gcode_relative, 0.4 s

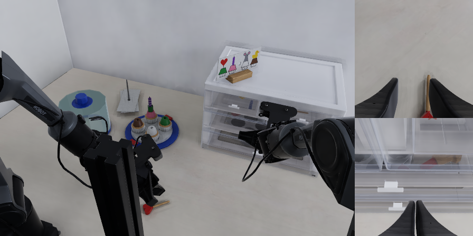R 428 -152 118, 77 2 -64, 2 -100 -1, 0. L 226 90 58, 44 -39 -81, -67 -74 0, 30. Camera -199 -140 657, 72 30 -62, 38 -93 0

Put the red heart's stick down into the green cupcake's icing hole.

T1 G91 G1 X-0.2 Y0.1 Z-0.3 A0.0 B0.0 C0.0 S0.2
T2 G91 G1 X-12.4 Y-2.2 Z-3.1 A-0.3 B-0.6 C-2.3 S29.5
